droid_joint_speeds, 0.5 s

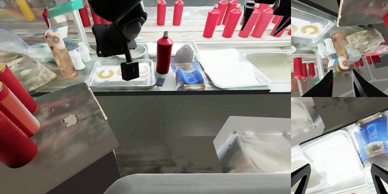R joints -96 34 -72 -28 18 -82 -100, 534 -292 300, 9 0 -100, 37 93 3, 89. L joints -132 41 -111 -111 -13 7 -76, 456 186 265, 42 61 -67, -66 71 23, 26. Torso joints 535. Base. Camera 66 63 467, 71 0 -70, 0 -100 -1

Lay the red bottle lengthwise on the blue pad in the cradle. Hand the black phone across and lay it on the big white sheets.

[0.00, 0.00, 0.00, 0.00, 0.00, 0.00, 0.00, 0.01, 0.00, 0.00, 0.00, 0.00, 0.00, 0.00, 0.00, 0.72, 0.000, 0.049, -0.009, 0.000]
